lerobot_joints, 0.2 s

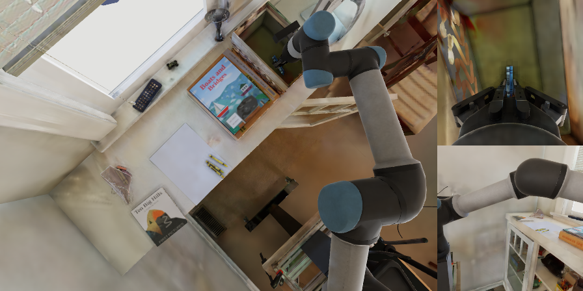R joints -215 -24 33 -106 -87 -26, 826 -397 426, 13 -2 -99, -16 -99 0, 14. Camera 714 58 1227, 5 -4 -100, -68 -73 0
{"j1.pos": -215.0, "j2.pos": -23.6, "j3.pos": 33.0, "j4.pos": -106.3, "j5.pos": -86.6, "j6.pos": -25.6, "grip.pos": 17}

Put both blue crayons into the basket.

{"j1.pos": -215.0, "j2.pos": -23.6, "j3.pos": 33.0, "j4.pos": -106.3, "j5.pos": -86.6, "j6.pos": -25.6, "grip.pos": 33}
